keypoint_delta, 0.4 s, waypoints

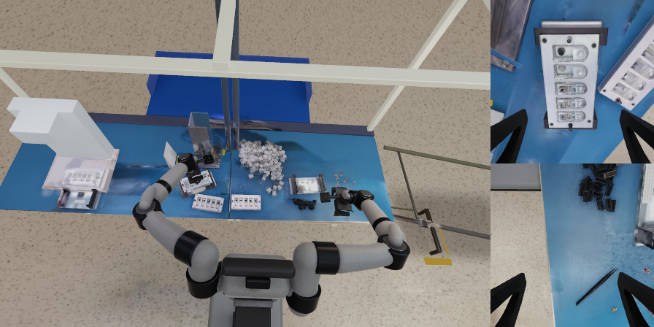R 451 1242 453, -14 99 1, 3 -1 100, 89. L -223 1219 602, 7 100 3, 39 0 -92, 89. Camera 1352, 2 88 48, 100 -2 0

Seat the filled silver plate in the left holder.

R499500502501498492502501501 L499501500503499494497500501
